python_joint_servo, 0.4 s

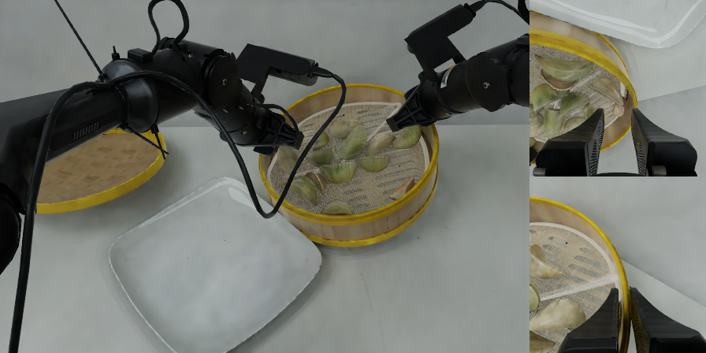R joints 12 116 -84 -12 18 -10, 539 -198 131, 70 8 -71, 40 -86 30, 9. L joints -27 120 -97 -2 36 0, 479 25 121, 50 -28 -82, 48 88 -1, 27. Camera 9 23 531, 70 0 -72, -1 -100 -2
right.servo_j([0.215, 2.017, -1.465, -0.209, 0.318, -0.173])
right.gripper.move(0.009)
left.servo_j([-0.477, 2.090, -1.700, -0.037, 0.630, 0.006])
left.gripper.move(0.027)

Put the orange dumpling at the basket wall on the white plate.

right.servo_j([0.219, 2.003, -1.475, -0.225, 0.319, -0.158])
right.gripper.move(0.000)
left.gripper.move(0.026)
